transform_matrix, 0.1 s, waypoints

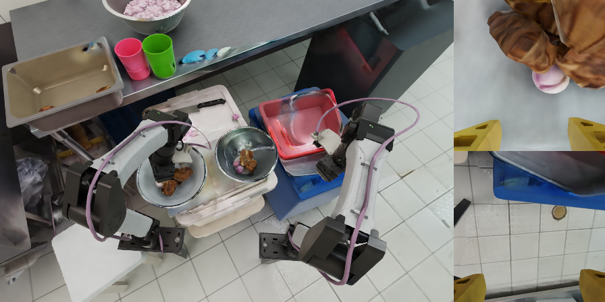R 211 -330 182, 15 -13 -98, 56 -80 19, 60. L 196 216 112, -12 35 -93, -89 -45 -5, 44. Camera -100 -28 840, 46 3 -88, 6 -100 0
right matrix: 0.813 0.563 0.147 0.211 0.580 -0.804 -0.130 -0.330 0.045 0.191 -0.980 0.182; gripper: 0.060
left matrix: 0.439 -0.890 -0.119 0.196 -0.822 -0.452 0.346 0.216 -0.362 -0.054 -0.931 0.112; gripper: 0.044

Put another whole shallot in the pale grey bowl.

right matrix: 0.810 0.567 0.149 0.211 0.584 -0.802 -0.129 -0.330 0.047 0.191 -0.980 0.181
left matrix: 0.714 -0.699 -0.025 0.246 -0.676 -0.698 0.236 0.203 -0.182 -0.152 -0.971 0.177
